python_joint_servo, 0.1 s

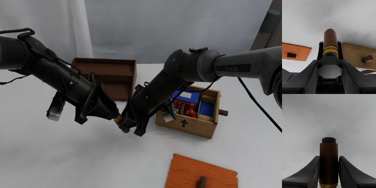R joints 13 127 -87 47 49 88, 359 42 67, -2 62 -79, -100 -2 2, 24. L joints -4 112 -74 -50 58 -76, 358 80 118, 1 -67 -75, 100 4 -2, 32. Camera 16 -10 485, 74 1 -67, 1 -100 -1
right.servo_j([0.220, 2.210, -1.526, 0.818, 0.855, 1.536])
right.gripper.move(0.024)
left.servo_j([-0.072, 1.963, -1.288, -0.874, 1.019, -1.322])
left.gripper.move(0.032)

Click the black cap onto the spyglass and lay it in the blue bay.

right.gripper.move(0.000)
left.servo_j([-0.074, 1.961, -1.276, -0.891, 1.003, -1.308])
left.gripper.move(0.000)
